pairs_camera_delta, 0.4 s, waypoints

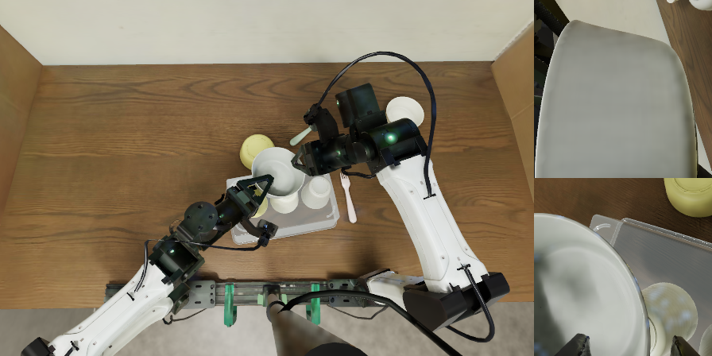R 77 -38 670, -58 12 81, 77 -27 58, 35. L -2 12 674, 73 -57 38, -19 37 91, 46. Camera 910, 0 -32 -95

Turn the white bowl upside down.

R: position x=+39 y=-18 z=-39 rotation rx=+1.3 ry=-0.1 rz=-1.3 grip=+1 | L: position x=-11 y=+8 z=-3 rotation rx=-1.7 ry=+0.3 rz=-0.6 grip=-42
